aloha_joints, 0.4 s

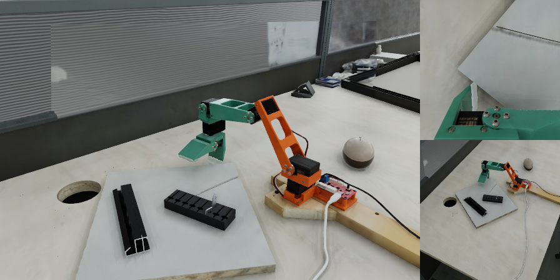R joints 33 31 -31 83 105, 179 -101 11, 0 -2 -100, 44 90 -2, 85. Camera 26 490 348, 22 -88 -41, -97 -24 -1
[0.584, 0.543, -0.541, 1.447, 1.841, 1.00]

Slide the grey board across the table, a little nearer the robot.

[0.709, 0.020, 0.302, 1.160, 1.811, 1.00]
